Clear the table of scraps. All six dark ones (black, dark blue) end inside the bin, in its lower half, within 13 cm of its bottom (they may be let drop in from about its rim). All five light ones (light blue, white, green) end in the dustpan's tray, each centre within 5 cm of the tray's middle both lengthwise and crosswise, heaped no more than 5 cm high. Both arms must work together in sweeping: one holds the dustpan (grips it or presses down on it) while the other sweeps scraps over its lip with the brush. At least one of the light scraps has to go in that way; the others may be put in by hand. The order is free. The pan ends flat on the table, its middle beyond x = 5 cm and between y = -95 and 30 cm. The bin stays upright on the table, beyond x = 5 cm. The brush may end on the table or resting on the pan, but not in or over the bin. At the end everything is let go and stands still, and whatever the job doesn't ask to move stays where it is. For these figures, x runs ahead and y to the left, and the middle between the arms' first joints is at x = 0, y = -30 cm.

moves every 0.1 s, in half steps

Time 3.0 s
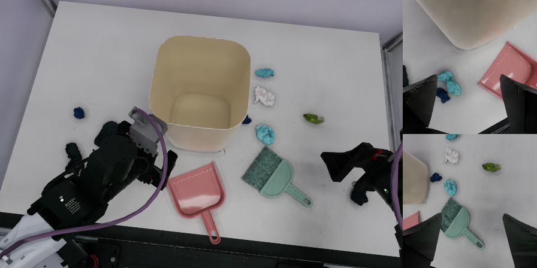C574 R586639280486556582595530495096 L480649282547565559582493443096

R499502502500496500486 L494500500498498501460
R496502507500492500486 L488502501498498501460
R490506517501478498489 L470502504495494504469
R483506528503464497500 L455502508491492505500
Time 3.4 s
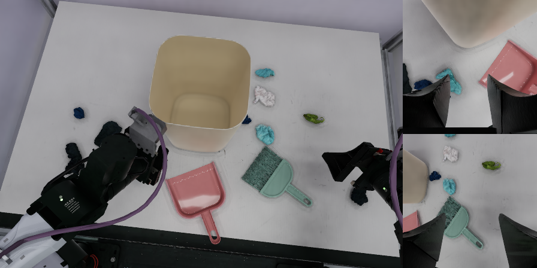C574 R586642280484558580595531497083 L478650282545567558583493444056

R475502538507450496500 L430506515486486508500
R470490548513442496500 L419504521482484509500
R465480553521436494500 L416500525477484508500
R463480554524434496500 L420494533475486509500
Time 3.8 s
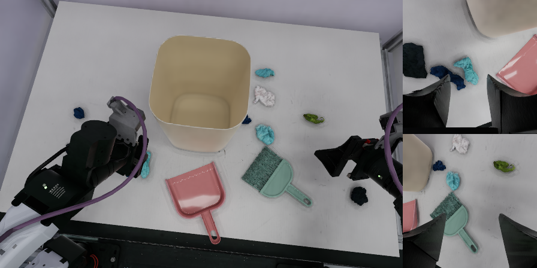C574 R584646285467559573594531516083 L464653286534575556589493455055

R459484553526432497500 L424496540475486509500
R459486553527432499500 L426500539474488509500
R452488553527432501500 L428502541473488507500
R446490550526432503500 L427500545473486507500
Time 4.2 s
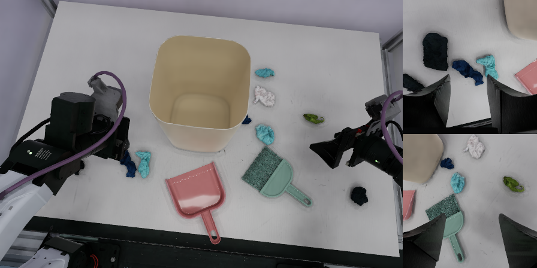C574 R581649293449556566586529542083 L452655293524585548594492467055

R449486535522446504500 L451496532480492503500
R445490532522446506500 L453498534480492503500
R442492531521446507500 L450500537480492503500
R446490530519452507500 L456496535484492502500
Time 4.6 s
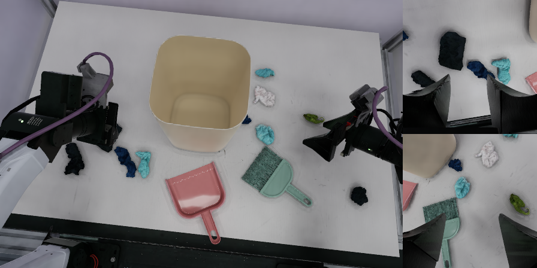C574 R577651299436552557575526561083 L444657300518590539596492474055

R440498531519450509500 L447500542482488503500
R435502528519448509500 L444502538480488503500
R441494527519454509500 L452498536484490502500
R434500531520450511500 L442504539485486504500
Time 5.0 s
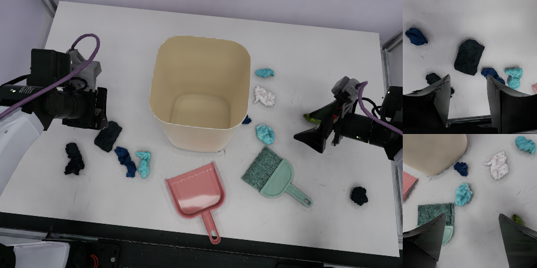C574 R571655304426549546562523575083 L436659307513594532598492482055

R429504528522450513500 L439508534481484505500
R436496524520456513500 L446502531485486504500
R428502524522454513500 L437508536483482507500
R423504521525452514500 L432514531481480507500
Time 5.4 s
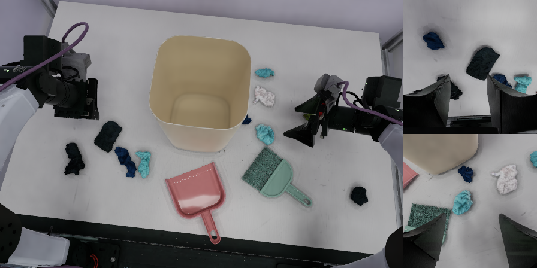C574 R565660309418546534547518587083 L428662313509596525599493491055

R433494521522458513500 L445508526483484507500
R424502519523458514500 L444514524485484506500
R425504513523460514500 L451516511485484506500
R428500516523464516500 L456512512487486506500
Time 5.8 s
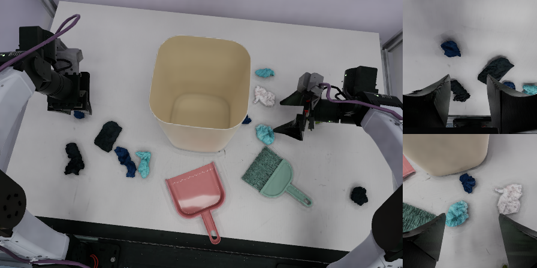C574 R557664313413543523530510595083 L421666317505598519600496497055

R430502511521468515500 L462512513491486505500
R438500507517474516500 L471510506493488504500
R446494507514478515500 L480504503497490503500
R450490508513480515500 L485500504497492503500
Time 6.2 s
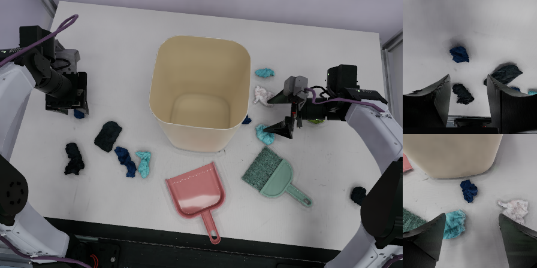C574 R551668314410541517520504598083 L418669318502599516600498500055

R456488506511484516500 L485500506498492501500
R459488503508486514500 L483500507498492501500
R461488501506488515500 L485502504498492501500
R461490501506488515500 L485500506500492500500
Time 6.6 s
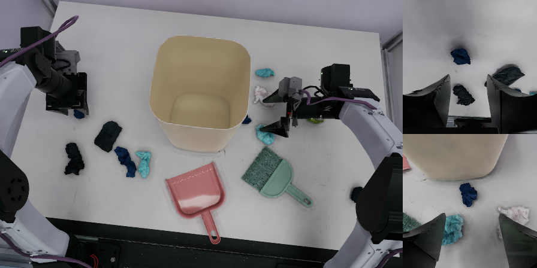C574 R548669315409540514517502599083 L417670318502599514600498501055

R461492502506488515500 L490500507500492500500
R465490501506490513500 L490498507502492499500
R469484502506492513500 L490496507502492501500
R471478502506492513500 L490496507502494501500
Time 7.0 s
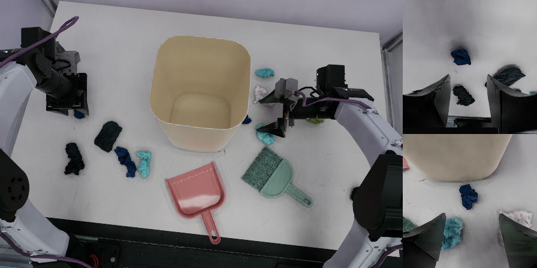C574 R547671315409540513515501599083 L417671318502599514600498501055

R473478501504494513500 L490496507502494501500
R475478499502494514500 L490496507502494499500
R474480497502494514500 L491496507502494499500
R476482496501494512500 L494496508
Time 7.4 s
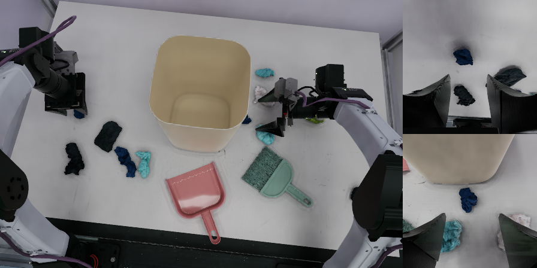C574 R545670315408537513514500599083 L416671319502599514600498504055

R483486499500496508500 L498496507
R492490500500498506500 L502496506
R499494502
hold
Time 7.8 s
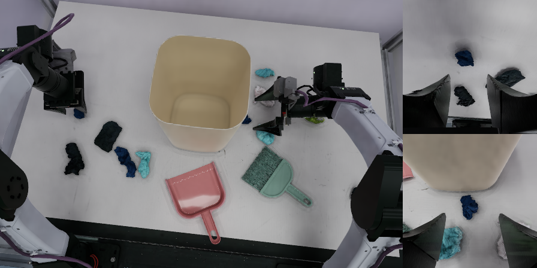C574 R543668315406533511512500599083 L416670320501599515600498505055

R504504499
R506504498
R506504498
R504502499
R504502501
R504502501
R504502501
R504502501
R491514498501500498495 L497508497500490500500
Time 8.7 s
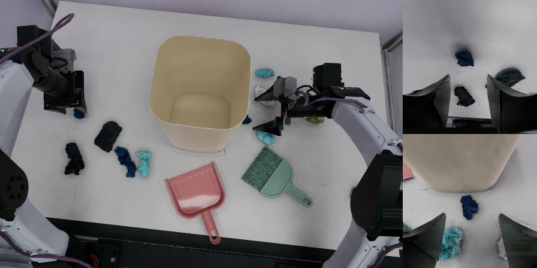C574 R543668315406533511512500599082 L416670320501599515600498505055

R479526498501500498495 L495516495500480500500
R467536495501500496490 L490524493500472500500
R457546489499500496490 L487532491500466500500
R454550492499500496490 L487546489500474500500
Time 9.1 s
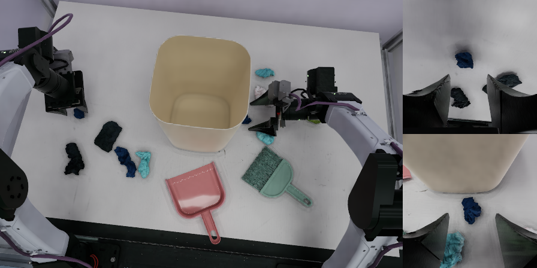C574 R540672314406533510511501599070 L416672319500599515599498515055

R459550501501502496494 L488554493500480500500
R471546508503504495500 L491552498501490502500
R479546508502504493500 L492546502501494502500
R488542503500504494495 L492538500502496501495
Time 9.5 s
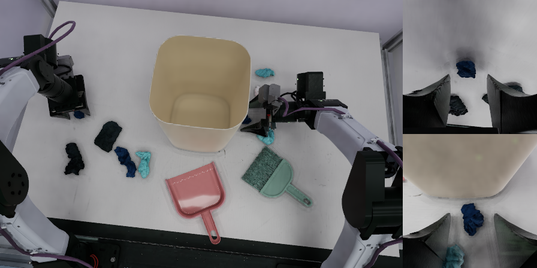C574 R535676315406532511511500599066 L415678319499599515598498520055

R492538500500502494495 L494534500502496499495
R493534498500502494490 L495528495500496500490
R495532495498502494490 L495524495500496500490
R496530495498502494490 L496522493500496500490
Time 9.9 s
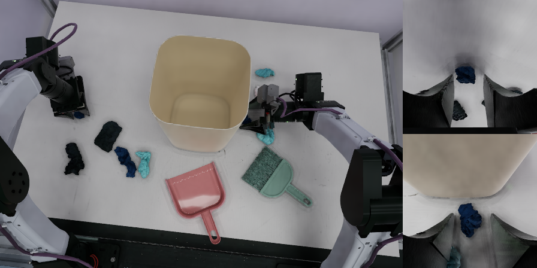C574 R535677316406531511512499599054 L415680320499599516598498520043

R496532493498502492490 L493522491498498501490
R496530493498502492490 L493520491498498501490
R496532493498502492490 L493522491498498501490
R497532490498502492490 L495522489498498501490
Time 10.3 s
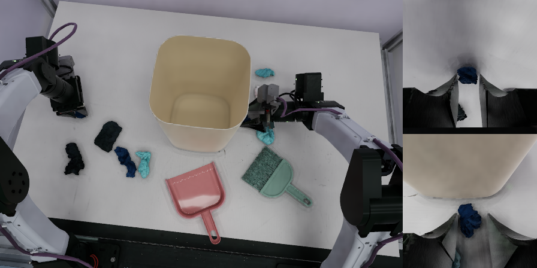C574 R535678316405531511512499599041 L415680321499599517598498521030

R497532490498502492490 L495522489498498501490
R498530492497502490490 L494522487496498501490
R500528494497502490490 L494520487496498501490
R509512493497502488490 L494502487496498501495
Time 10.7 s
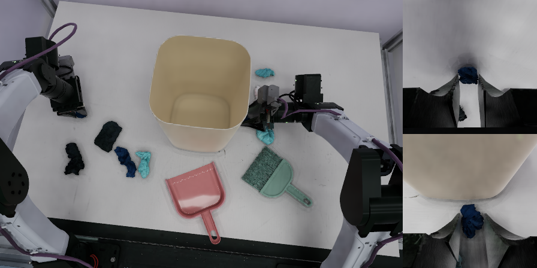C574 R534677316405529511511499599033 L415680321499598517598498521028

R517492493497502488490 L496484485496498501495
R531458491497502488495 L495446483496498501495
R546422493499502488495 L497408480496498501505
R559390494499502490495 L497372480
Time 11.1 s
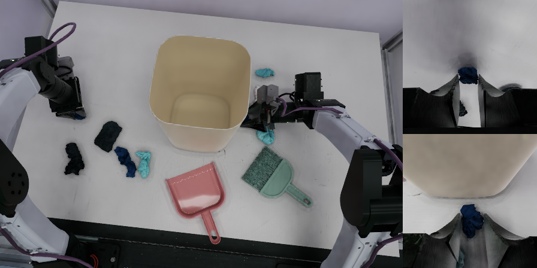C574 R536677314406534509511503599033 L415677319499599514598498521028

R565358494503502495505 L497342490
R552366500508502500500 L499366488
R532390495509500502500 L498404480
R512424490507498502500 L501444473
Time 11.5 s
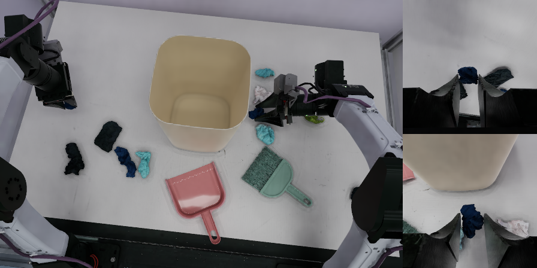C574 R544666315407536511513503599033 L415663321498599516598498521028

R502444491507496504500 L499464475
R502448499509498504500 L498466484
R501446504512498505500 L497466488
R500448506512500505500 L498466492
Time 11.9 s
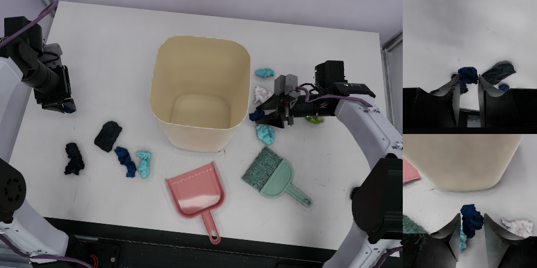C574 R544665314408537510512504599033 L415662318498599513598499521028

R500452506512500505500 L498468501
R501466504507500504500 L499476504
R501482504 L500488506
hold
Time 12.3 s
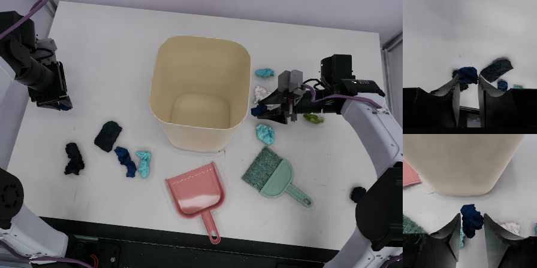C574 R544658315407536512512498599033 L414658318498599516598498521028

R499508498 L502508499
R498510499 L500508500
R498512499 L500508500
R499512498 L500508500
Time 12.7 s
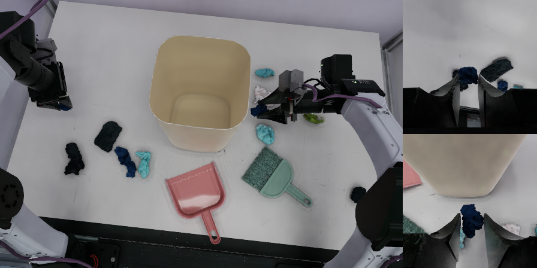C574 R543658314407535511511498599033 L414658318498599516598498521028

R499514498 L500508500
R501514498 L500508500
R499514498 L500508500
R501514498 L500508500
R499512498 L500508500
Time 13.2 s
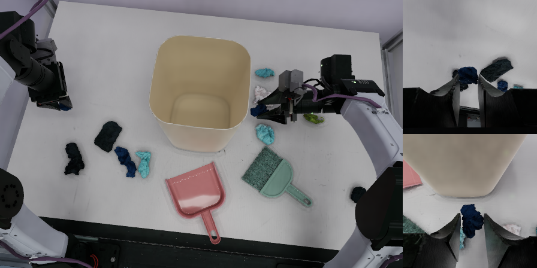C574 R543658314407535511511499599033 L414658318498599516598498521028

R501510498 L500508500
R499506498 L500508500
L500508500
L500506500
L500506500
R501490498499502498500 L500506500
R501478498499504498500 L500506500
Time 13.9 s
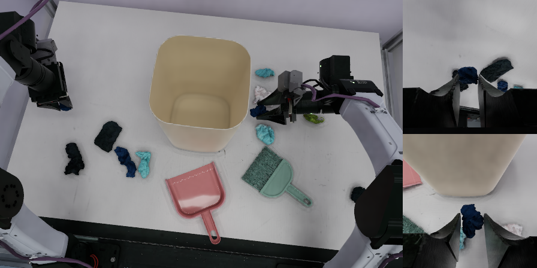C574 R543659314407535511511500599033 L414658318498599516598499522028

R503448495498508494500 L500504500
R505418495497514490500
R505406496501514489500
R510386499506518486500
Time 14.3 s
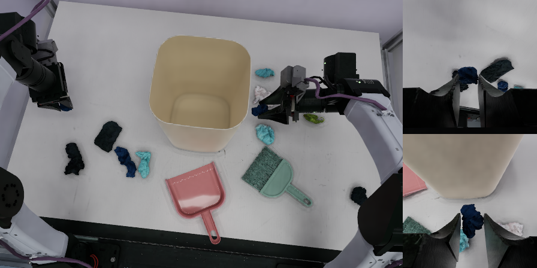C574 R544653313407535513516504599033 L414659318498599516598499522028

R512382499508520483500
R513382501507524481500
R511406503505520482500
R510400506508522483500
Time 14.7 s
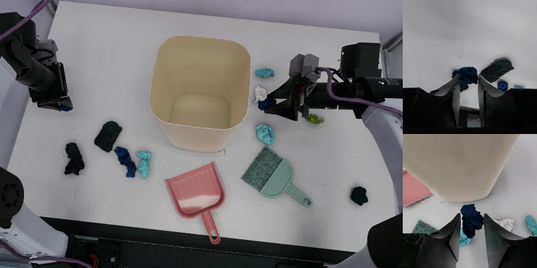C574 R545640313410539521524503597033 L414659318498599516598499522028

R507396504510524483500
R508388500509528481500
R504398501512522482500
R500388500516524483500
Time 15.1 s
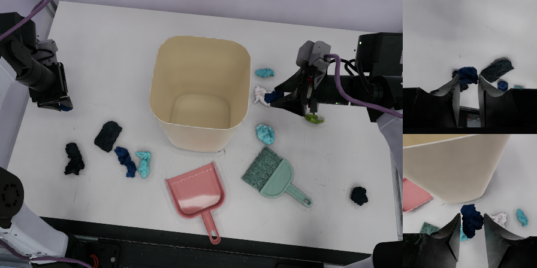C574 R546629313415543529532501595033 L414659318498599516598499522028

R499390496515528486500
R500386492512534484500
R501398498515528486500
R496388499518532489500
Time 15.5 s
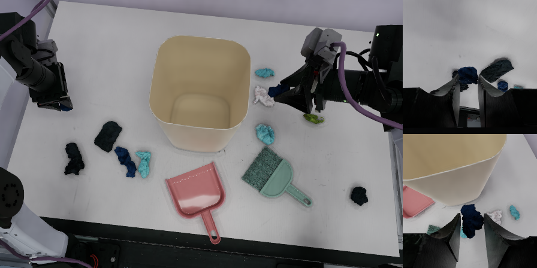C574 R545618311420546538542498591033 L414659318498599516598499522028

R489390497516534489500
R484386494514540490500
R464380498517542493500 L506492500
R451382497517546495500 L513486501502502499500
